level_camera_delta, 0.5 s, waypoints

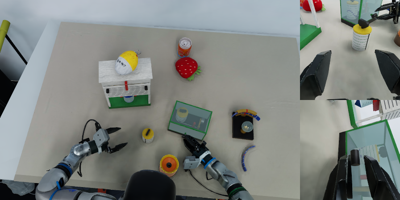R 152 1013 317, -61 18 77, 13 -94 32, 22. L -106 986 319, 87 25 43, 44 -1 -90, 63. Camera 1058, 1 90 44, 100 -1 0

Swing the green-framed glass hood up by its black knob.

R498504506499501498499 L500500501500500499499
